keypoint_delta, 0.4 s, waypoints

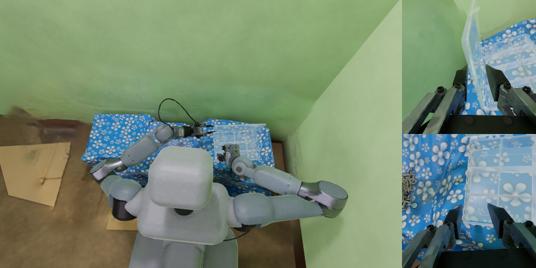R 148 1114 495, -22 80 56, 97 12 21, 40. L 102 1006 606, 94 23 26, 11 52 -85, 26. Camera 1235, 2 87 49, 100 -3 0

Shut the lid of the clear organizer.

R557503451463484491479496510 L502535478496504503503498488
